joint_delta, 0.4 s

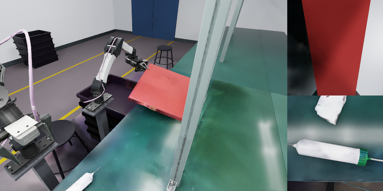R joints -12 75 90 -79 -6 -11, 276 -271 304, 46 1 -89, 1 -100 -1, 90. L joints 93 135 102 -74 76 14, 141 648 133, 97 -2 -23, 24 6 97, 15. Camera 673 -362 678, -40 72 -57, 87 49 1

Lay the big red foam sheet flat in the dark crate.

L504500498506517498485
